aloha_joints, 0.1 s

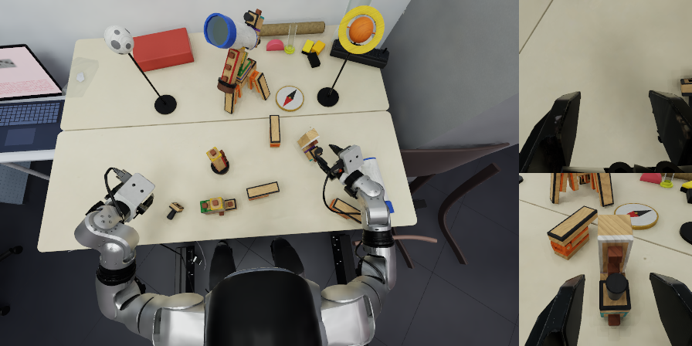R joints -15 -43 -8 -5 33 33 33, 358 -196 99, 81 48 -33, 51 -86 1, 48. L joints -15 60 20 -30 32 60 -92, 265 296 137, 60 -1 -80, -59 -68 -43, 51. Camera 138 0 703, 27 -1 -96, -5 -100 0
[-0.259, 1.039, 0.351, -0.531, 0.565, 1.054, -1.599, 0.63, -0.262, -0.746, -0.146, -0.093, 0.571, 0.583, 0.572, 0.58]

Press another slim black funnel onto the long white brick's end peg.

[-0.153, 1.046, 0.324, -0.529, 0.388, 1.199, -1.604, 0.63, -0.284, -0.745, -0.142, -0.083, 0.577, 0.599, 0.570, 0.58]
